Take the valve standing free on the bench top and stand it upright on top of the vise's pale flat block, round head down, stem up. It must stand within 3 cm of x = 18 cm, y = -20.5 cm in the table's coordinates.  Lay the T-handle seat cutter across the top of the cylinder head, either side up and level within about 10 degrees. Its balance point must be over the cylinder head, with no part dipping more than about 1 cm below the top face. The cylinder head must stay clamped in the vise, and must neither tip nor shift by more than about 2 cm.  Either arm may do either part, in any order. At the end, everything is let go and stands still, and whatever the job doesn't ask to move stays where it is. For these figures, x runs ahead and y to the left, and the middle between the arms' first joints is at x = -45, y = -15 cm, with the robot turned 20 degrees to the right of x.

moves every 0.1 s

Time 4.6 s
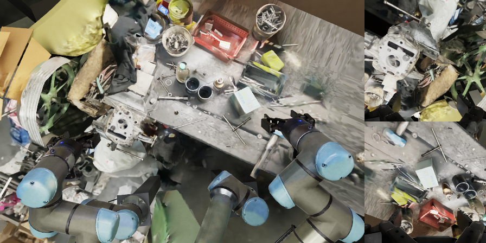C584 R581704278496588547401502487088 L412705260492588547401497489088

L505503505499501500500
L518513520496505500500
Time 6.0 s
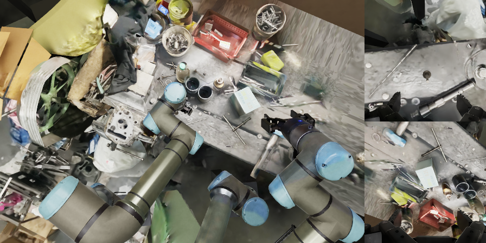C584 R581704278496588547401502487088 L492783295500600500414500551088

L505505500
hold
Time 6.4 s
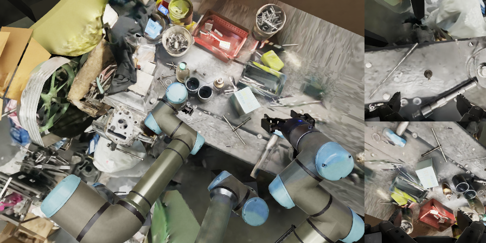C584 R581704278496588547401502487088 L493784295500600500414500551088

L498505498500500500465
L496511496500500500465
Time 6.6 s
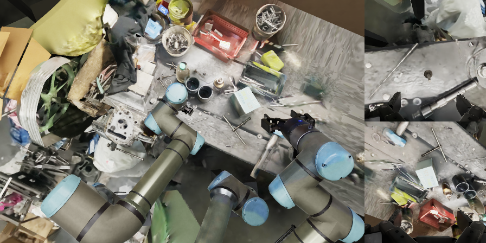C584 R581704278496588547401502487088 L493784295500600500414500551087

L495515494500500500466
L495515494499500500483
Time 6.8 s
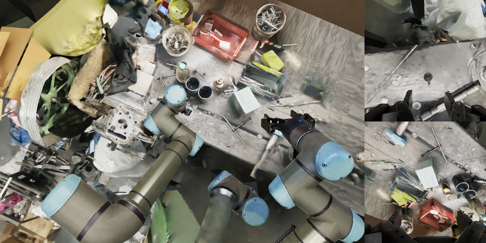C584 R581704278496588547401502487088 L492787293500600500414500552053

L495515494
L495512496
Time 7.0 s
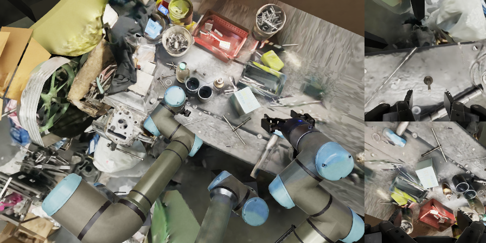C584 R581704278496588547401502487088 L491790292500600500414500552053

L496513497500500500471
L497514498500500500471
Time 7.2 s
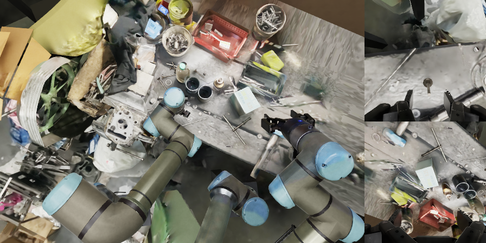C584 R581704278496588547401502487088 L491792292500600500414500552044

L498517498500500500472
L498516498500500500489
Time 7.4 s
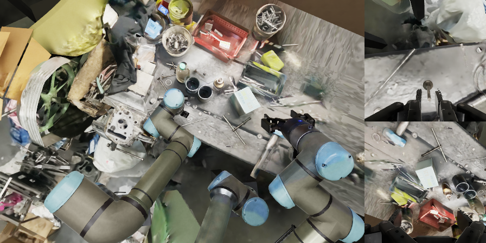C584 R581704278496588547401502487088 L490795291500600500414500552024

L498511498
L499505499500500500476
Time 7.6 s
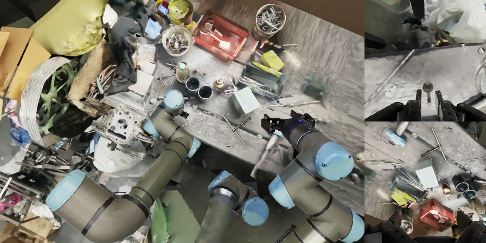C584 R581704278496588547401502487088 L490797291500600500414500552023

L499501500500500500476
L500501500500500500477
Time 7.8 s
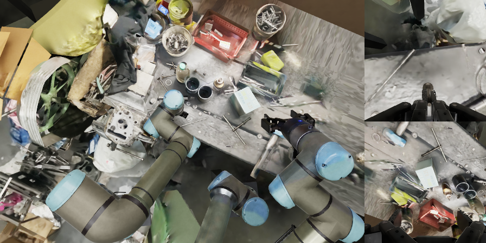C584 R581704278496588547401502487088 L490797291500600500414500552006

L500500500500500500493
L499500500500500500494
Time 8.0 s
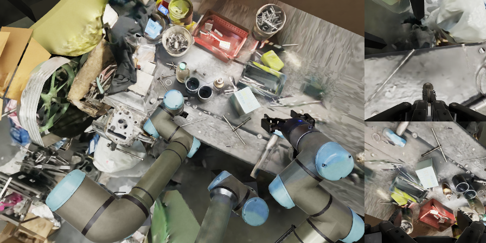C584 R581704278496588547401502487088 L490797291500600500414500552006

L499500500500500500494
L499500500500500500494
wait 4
L500494500
L500488500
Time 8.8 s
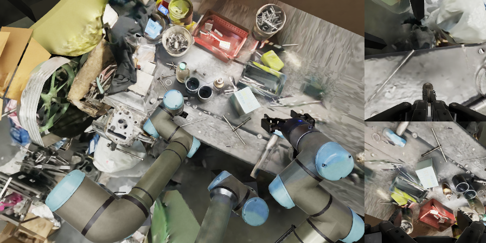C584 R581704278496588547401502487088 L490796291500600500414500552006

L501483501
L501482502
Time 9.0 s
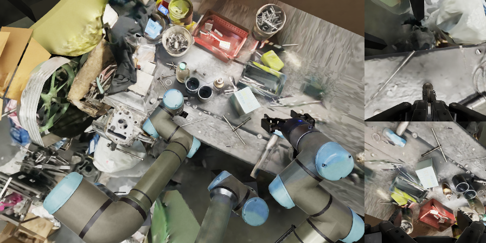C584 R581704278496588547401502487088 L490794291500600500414500552006

L501482501
L501481501
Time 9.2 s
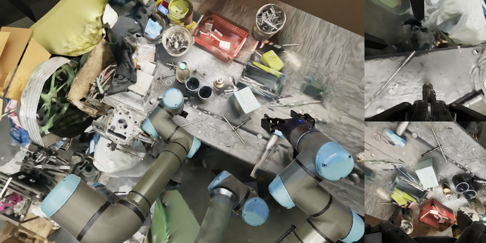C584 R581704278496588547401502487088 L490791291500600500414500552006

L501481501
L501481502
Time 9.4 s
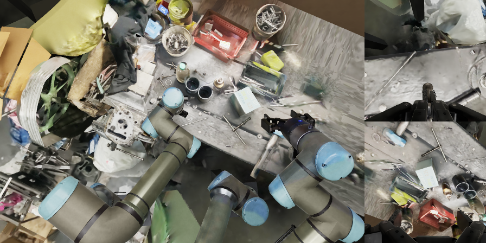C584 R581704278496588547401502487088 L490788291500600500414500552006

L501487501
L501493501
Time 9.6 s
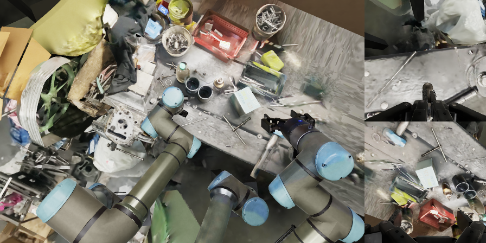C584 R581704278496588547401502487088 L490785291500600500414500552006

L501498501
L501498501
L501498501
L501498501
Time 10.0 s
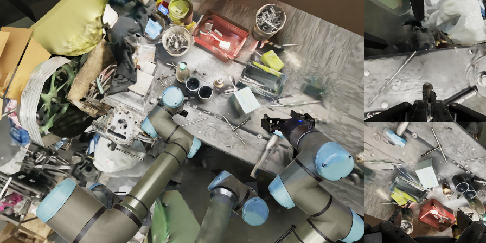C584 R581704278496588547401502487088 L490785291500600500414500552006

hold
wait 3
L494493509500497500494
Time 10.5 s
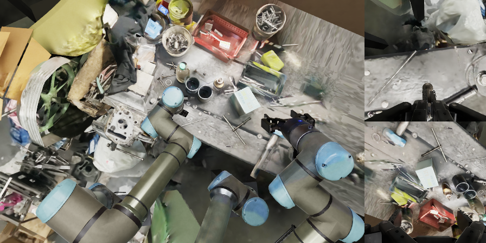C584 R581704278496588547401502487088 L490785291500600500414500552006

L477475531500490500494
L451451557500482500494
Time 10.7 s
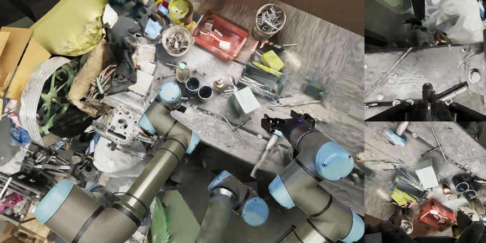C584 R581704278496588547401502487088 L487781295500600500412500548006

L427433570500477500494
L412426566500475500494
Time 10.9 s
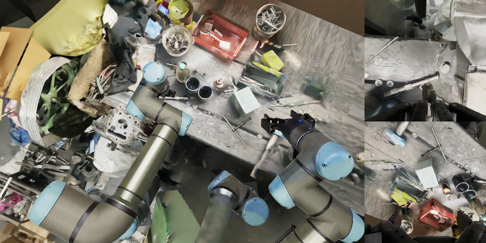C584 R581704278496588547401502487088 L471766311500600500405500531006

L414433550500477500494
L437454529499484500494
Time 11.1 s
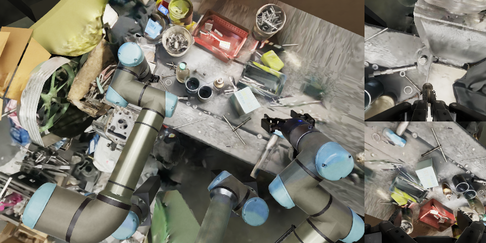C584 R581704278496588547401502487088 L455753319500600501402500518006

L470480512499493500494
L493497503
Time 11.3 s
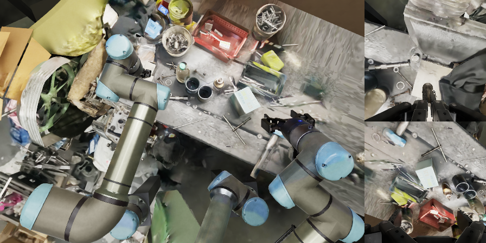C584 R581704278496588547401502487088 L451750321500600500401500514006

L500502500
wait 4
L501507500
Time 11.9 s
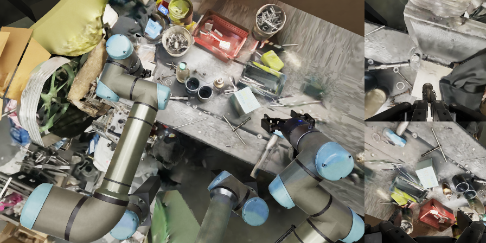C584 R581704278496588547401502487088 L451750321500600500401500514006

L501513499
L501517499
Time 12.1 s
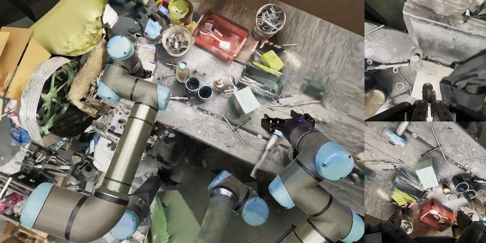C584 R581704278496588547401502487088 L451753321500600500401500514006

L501517499
L501517499
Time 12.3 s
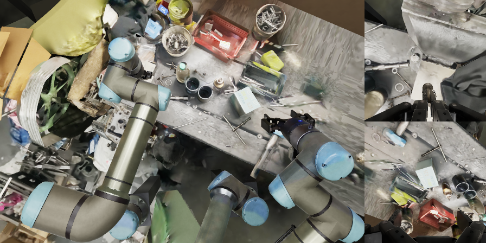C584 R581704278496588547401502487088 L451756321500600500401500514006

L501517499
L501516499
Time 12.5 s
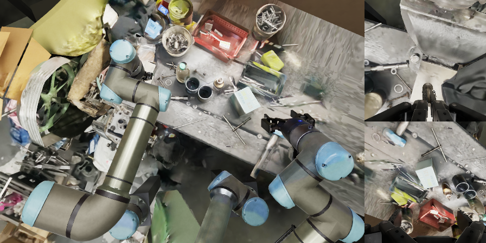C584 R581704278496588547401502487088 L451759321500600500401500514006

L501516499
L501511499
